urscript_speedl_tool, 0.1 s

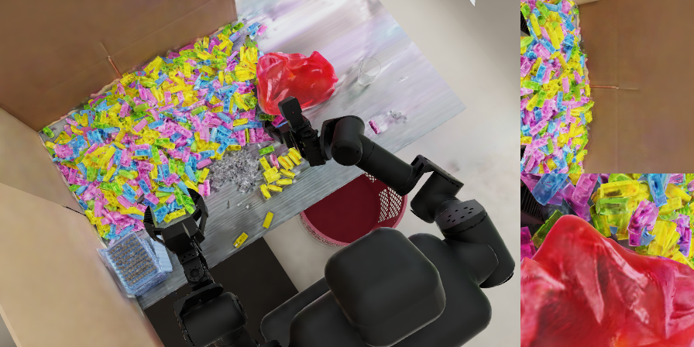R 46 1315 520, -37 70 61, 85 0 52, 58. L -226 1094 240, -40 30 87, 91 -2 42, 94. Camera 1326, -1 97 26, 100 1 0

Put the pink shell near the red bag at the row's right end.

speedl(in_tool([-0.004, -0.006, -0.017, 0.00, 0.00, 0.00]), a=5) # right
rq_move(101) # right
speedl(in_tool([0.000, 0.000, 0.000, 0.00, 0.00, 0.00]), a=5) # left
rq_move(0) # left
